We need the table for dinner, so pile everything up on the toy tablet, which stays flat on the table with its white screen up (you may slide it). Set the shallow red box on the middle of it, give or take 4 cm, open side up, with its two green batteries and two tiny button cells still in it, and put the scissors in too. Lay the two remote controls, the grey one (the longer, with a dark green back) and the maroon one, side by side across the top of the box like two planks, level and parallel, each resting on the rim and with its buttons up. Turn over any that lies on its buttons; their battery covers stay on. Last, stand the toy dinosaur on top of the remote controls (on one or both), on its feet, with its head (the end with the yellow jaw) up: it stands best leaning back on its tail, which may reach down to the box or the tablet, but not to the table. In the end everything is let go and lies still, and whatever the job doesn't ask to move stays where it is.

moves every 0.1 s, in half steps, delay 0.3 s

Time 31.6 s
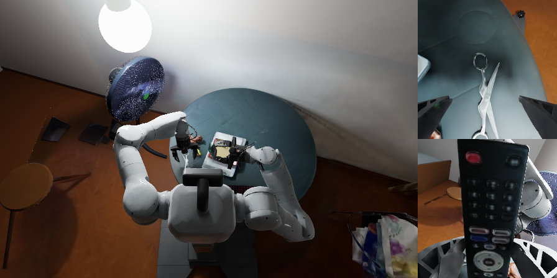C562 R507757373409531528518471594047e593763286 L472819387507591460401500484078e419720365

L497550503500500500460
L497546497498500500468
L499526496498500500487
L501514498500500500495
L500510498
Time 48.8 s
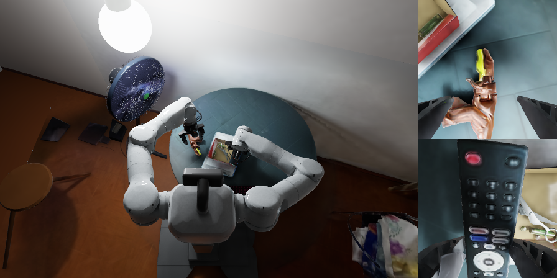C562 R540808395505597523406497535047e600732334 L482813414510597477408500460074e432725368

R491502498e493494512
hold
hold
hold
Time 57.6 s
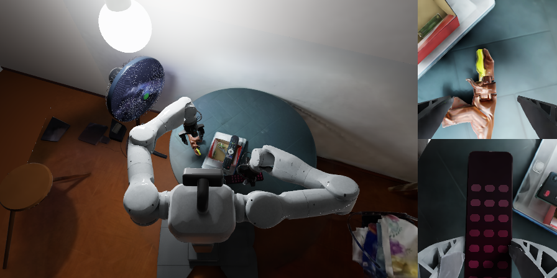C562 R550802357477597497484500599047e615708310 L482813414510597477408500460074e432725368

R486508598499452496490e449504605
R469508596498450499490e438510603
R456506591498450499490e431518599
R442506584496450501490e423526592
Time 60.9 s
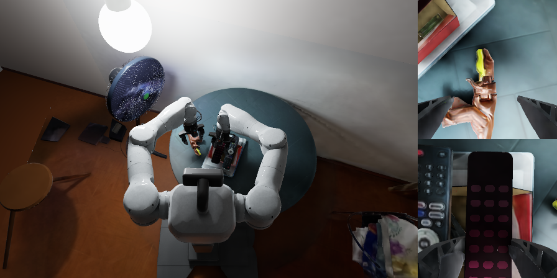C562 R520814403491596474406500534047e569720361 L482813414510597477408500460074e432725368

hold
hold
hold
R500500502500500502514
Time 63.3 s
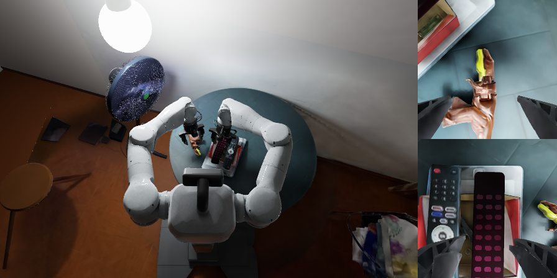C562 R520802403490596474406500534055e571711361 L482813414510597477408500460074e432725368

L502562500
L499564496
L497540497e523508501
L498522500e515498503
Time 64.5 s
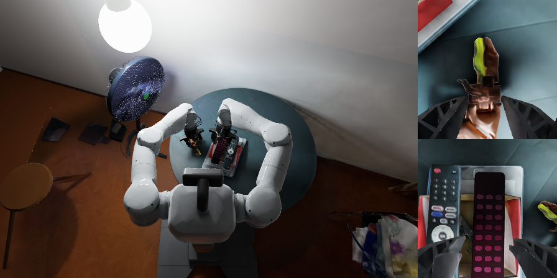C562 R520802403490596474406500534055e571711361 L482825414511597477410500457037e438729367

L500494500
L500486500
L500450502
L502418501
L505400505
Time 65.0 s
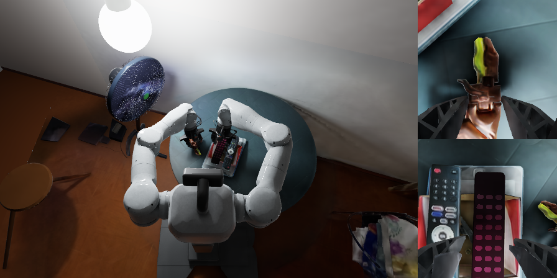C562 R520802403490596474406500534055e571711361 L482825414511597477410500457037e436728368

L505400503e475432506
L503402503e481428505
L495404505
L497442503
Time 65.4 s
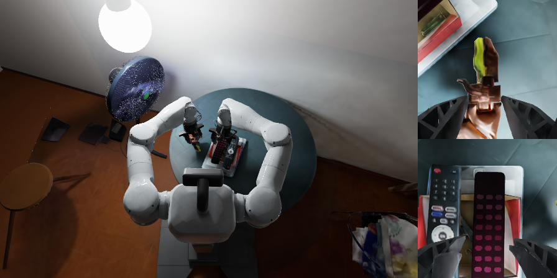C562 R520802403490596474406500534055e571711361 L483810414511596476410500456037e432721368

L500478502
hold
hold
hold
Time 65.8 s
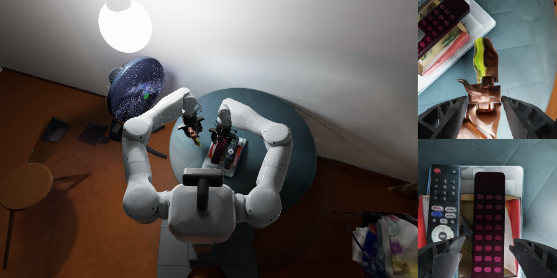C562 R520802403490596474406500534055e571711361 L483795414511597477410500457037e429711369

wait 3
R499496494e506496499
R497484478e517488494
R497470460e532478486
R494458442e544470479
R493448426e551466473
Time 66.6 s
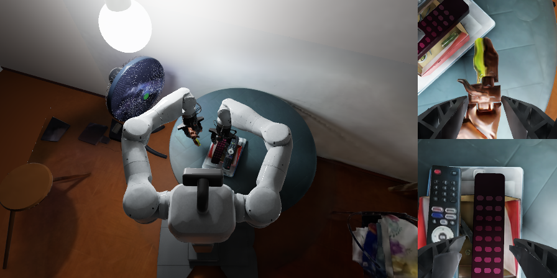C562 R520801401491596474406500534055e573710360 L482795414511597477410500457036e429711369

R494444413e554464467
R497446410e551466465
R499452416e546472467
R500462432e534478471
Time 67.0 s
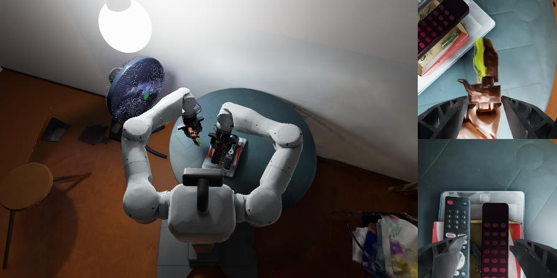C562 R519792387491596474406500535055e581704356 L482795414511597477410500457036e429711368

R500476457e522486480
R502490481e510494491
R501498494
hold
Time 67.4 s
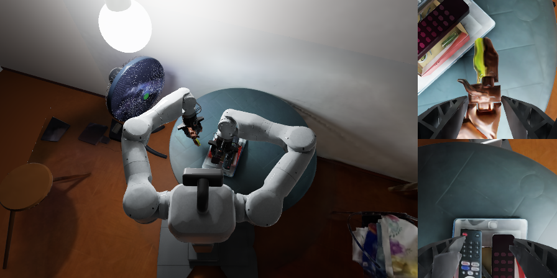C562 R519785373491596474406500534055e588700351 L482795414511597477410500457036e429711368

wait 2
L508502498500498498490e502504500
L529504491496494493490e504514501
L557508480490488484490e508528500
L586508471484480475490e512542499
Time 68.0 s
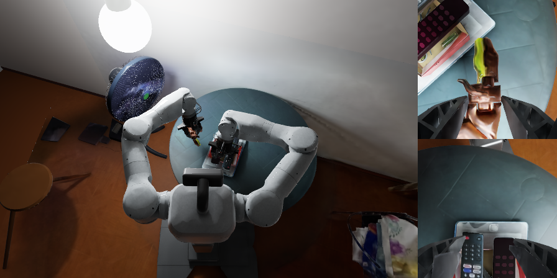C562 R519785373491596474406500534055e589699350 L483795414512597477410500456036e429712369

L605504467479474470490e514554499
L616498462473468465490e515564494
L622490461467462463490e516574490
L619482464460458460490e517580484
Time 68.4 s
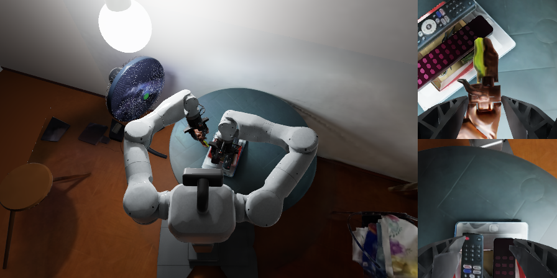C562 R519785373491596474406500534055e589699350 L498796409529591470418508444036e431719368

L614474471451454458490e517584477
L598470481445450460490e518586471
L578468492439448461490e516588463
L556470503434450464490e515586457
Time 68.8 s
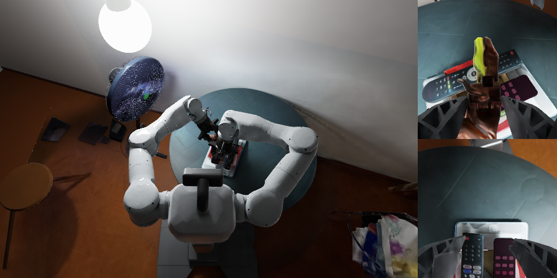C562 R519785373491596474406500534055e589699350 L522792402562568461441508420036e434734365

L536478512432452465490e518580453
L515488521431454467490e514576447
L496502526431458471490e512570446
L482508527434462472490e510562446
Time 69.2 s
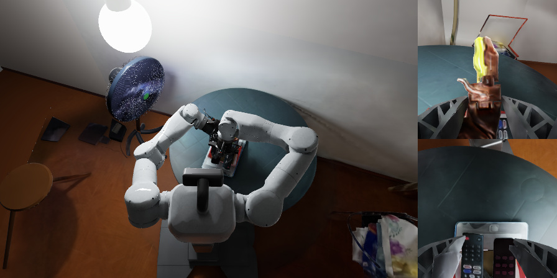C562 R519785373491596474406500534055e589699350 L535785402589531466472478407036e437750357

L473518525441466475490e508554447
L468526522447470478490e507546451
L471526515457478482490e507536459
L476524510468484487490e505524470
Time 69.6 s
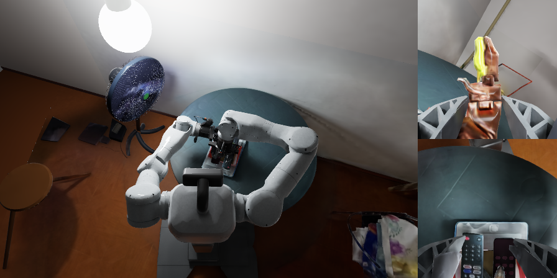C562 R519785373491596474406500534055e589699350 L532785407599501484488441420036e439762348

L485514506482490492490e502516481
L494510499493496497490e500508490
hold
hold
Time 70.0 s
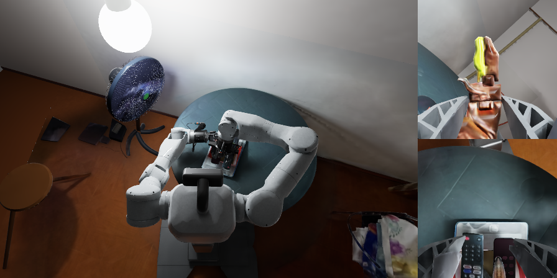C562 R519785373491596474406500534055e589699350 L527789410599489498490425434036e440767342

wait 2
L502510501
L502516501
L500518502
L500516500
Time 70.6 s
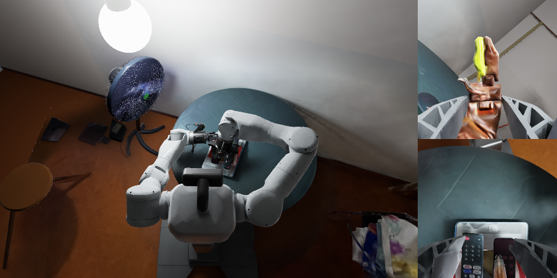C562 R519785373491596474406500534054e589699350 L527789410599489498490425435036e440768341

L500514500
L502514500
L502512500
L502512500
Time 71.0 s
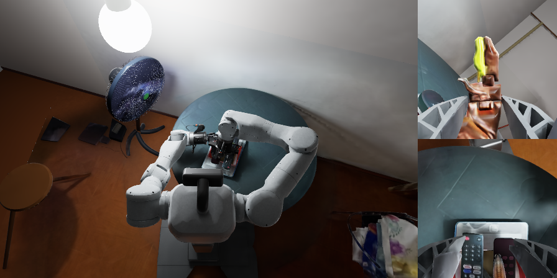C562 R519785373491596474406500534054e589699350 L527793410599488498490425435036e442767343

L500508500
L500504500
hold
hold
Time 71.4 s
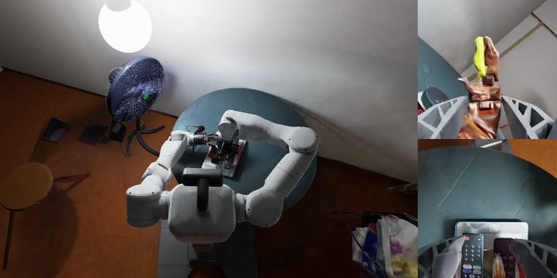C562 R519785373491596474406500534054e589699350 L527794410599488498490425435036e443766344

hold
hold
L500500500500500500514
L500500500500500500514
L500500500500500500512
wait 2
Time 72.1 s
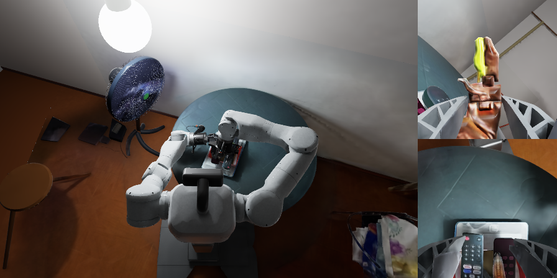C562 R519785373491596474406500534054e589699350 L527795410599489498490425435047e443766344

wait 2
L471504501
L449506500
L443510503
L467506502
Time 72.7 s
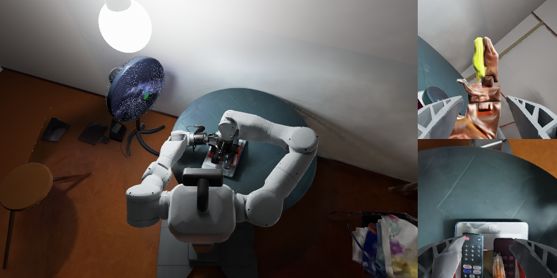C562 R519785373491596474406500534054e589699350 L525794410599488497489425435049e442766344

L466474502
L451446503
L466458502
L489486498e478498495
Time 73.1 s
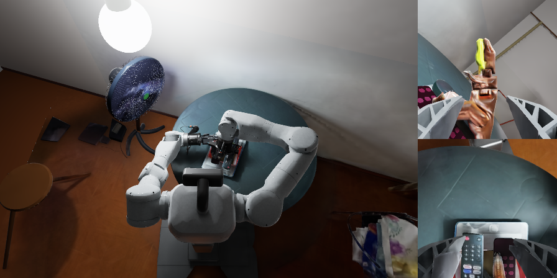C562 R519785373491596474406500534054e589699350 L517794410599489498490424436049e437766343

Le488498501
hold
hold
hold
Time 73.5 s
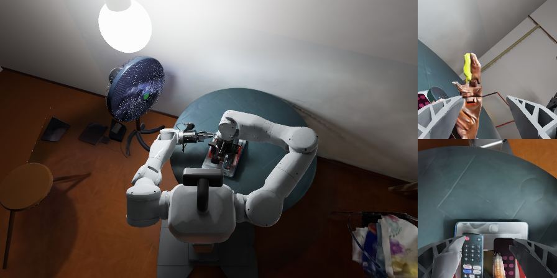C562 R519785373491596474406500534054e589699350 L512789410599488498490425435049e431767340

hold
hold
hold
hold
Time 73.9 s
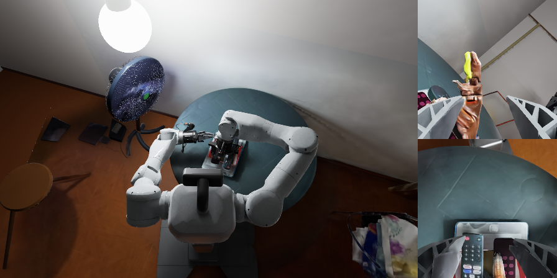C562 R519785373491596474406500534054e589699350 L512789410599489498490425435049e431767340

hold
hold
hold
hold
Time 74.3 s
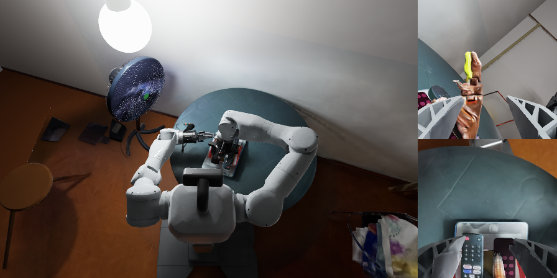C562 R519785373491596474406500534054e589699350 L512789410599489498490425435049e431767340

hold
hold
hold
hold
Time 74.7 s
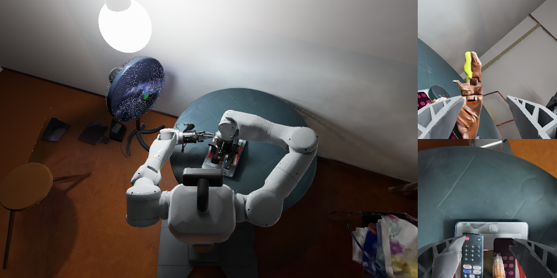C562 R519785373491596474406500534054e589699350 L512789410599489498490425435049e431767340

done
